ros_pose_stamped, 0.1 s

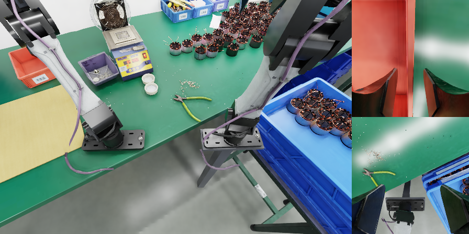R 271 -243 310, 47 1 -88, -1 -100 -2, 87. L 398 539 49, 33 23 -91, 58 -81 1, 40. Camera -253 17 544, 54 -4 -84, -4 -100 2
right_pose: {position: {x: 0.2708, y: -0.2426, z: 0.3095}, orientation: {x: -0.971, y: 0.007, z: -0.240, w: 0.008}}
right_gripper: {position: 0.0870}
left_pose: {position: {x: 0.3978, y: 0.5387, z: 0.0494}, orientation: {x: -0.931, y: -0.299, z: -0.199, w: 0.061}}
left_gripper: {position: 0.0397}

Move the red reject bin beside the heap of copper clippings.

left_pose: {position: {x: 0.4005, y: 0.5408, z: 0.0532}, orientation: {x: -0.928, y: -0.297, z: -0.215, w: 0.069}}
left_gripper: {position: 0.0345}
